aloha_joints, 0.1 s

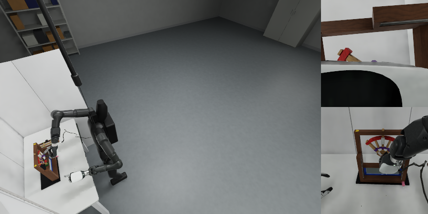R joints -119 -13 140 3 -82 -16 -5, 557 -40 220, 95 -30 -8, -5 10 -99, 16, tips -57 135 171, -53 173 165, -41 122 106, -58 127 97, -85 124 93. L joints 12 30 -2 -24 28 5 10, 404 264 171, 66 -61 -44, 69 26 67, 46, tips -5 119 188, -5 185 181, 5 124 115, 24 130 113, 45 130 116. Camera -29 1224 1692, -37 -59 -72, -84 53 0
[0.203, 0.528, -0.042, -0.427, 0.495, 0.082, 0.177, 0.48, -0.005, 0.119, 0.188, -0.005, 0.185, 0.181, 0.005, 0.124, 0.115, 0.024, 0.130, 0.113, 0.045, 0.130, 0.116, -2.074, -0.232, 2.438, 0.048, -1.437, -0.277, -0.080, 0.16, -0.057, 0.135, 0.171, -0.053, 0.173, 0.165, -0.041, 0.122, 0.106, -0.058, 0.127, 0.097, -0.085, 0.124, 0.093]

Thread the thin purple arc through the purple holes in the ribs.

[0.203, 0.528, -0.042, -0.427, 0.495, 0.082, 0.177, 0.53, -0.005, 0.119, 0.188, -0.005, 0.185, 0.181, 0.005, 0.124, 0.115, 0.024, 0.130, 0.113, 0.045, 0.130, 0.116, -2.073, -0.235, 2.434, 0.040, -1.435, -0.270, -0.062, 0.27, -0.058, 0.133, 0.172, -0.053, 0.174, 0.166, -0.041, 0.122, 0.106, -0.058, 0.127, 0.097, -0.085, 0.124, 0.093]
